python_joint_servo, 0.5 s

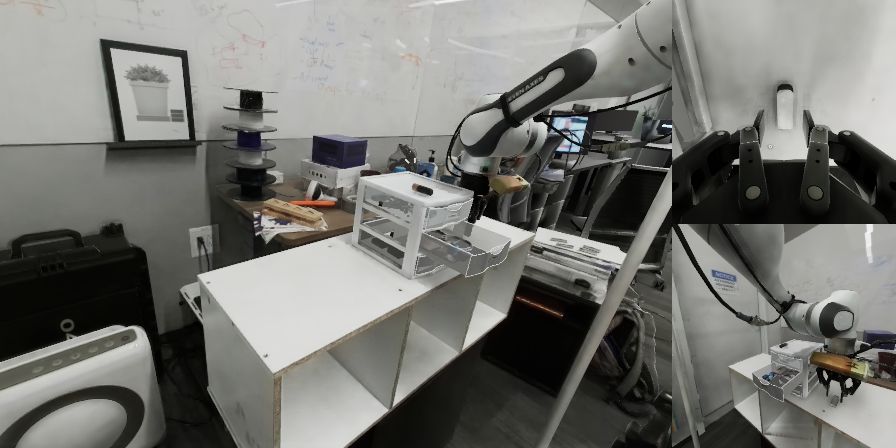R joints -22 46 1 -82 -1 127 -22, 672 -253 31, -2 2 -100, 3 -100 -2, 43. Camera 272 529 359, 71 -60 -38, -62 -78 8
arm.servo_j([-0.376, 0.802, 0.015, -1.439, -0.019, 2.225, -0.390])
arm.gripper.move(0.043)

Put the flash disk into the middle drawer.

arm.servo_j([-0.374, 0.828, 0.011, -1.445, -0.023, 2.280, -0.388])
arm.gripper.move(0.042)
